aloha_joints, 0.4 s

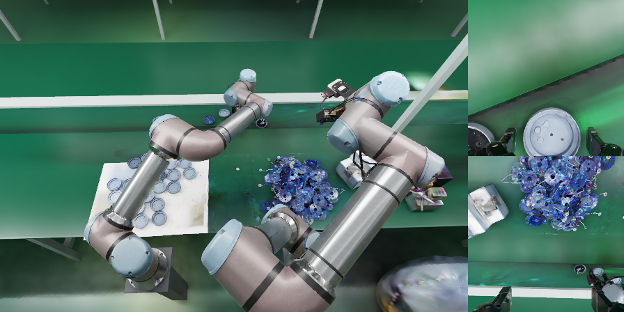R joints 44 -128 110 -94 -70 -42, 369 -368 434, 50 -3 -87, 0 100 -3, 88. L joints 53 -26 38 -102 -90 -14, 770 -107 2, 0 1 -100, 37 93 1, 80. Camera -198 -4 1062, 56 -3 -83, -3 -100 1
[0.924, -0.450, 0.664, -1.772, -1.566, -0.252, 0.91, 0.767, -2.228, 1.912, -1.643, -1.230, -0.733, 1.00]

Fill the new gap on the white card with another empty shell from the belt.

[0.924, -0.447, 0.667, -1.779, -1.566, -0.252, 0.55, 0.767, -2.228, 1.912, -1.643, -1.230, -0.733, 1.00]
